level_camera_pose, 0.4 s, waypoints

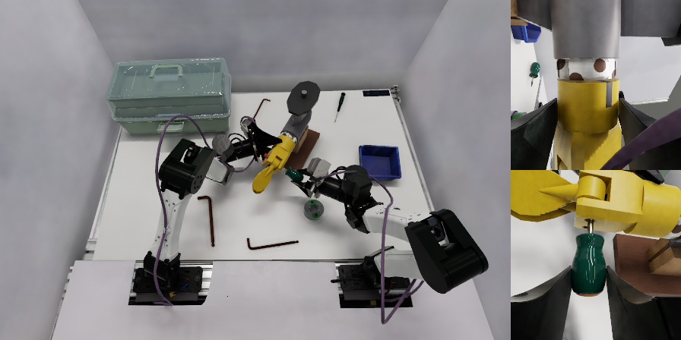R 109 816 447, -85 14 51, 48 -23 85, 34. L 60 798 546, 96 -15 22, -18 -98 9, 62. Camera 946, -2 87 50, 100 2 0
R527704362415514551548477585034 L515700387596485522482402509062

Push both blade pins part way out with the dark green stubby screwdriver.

R529713360415513551548480585000 L515699386597484521482402511057
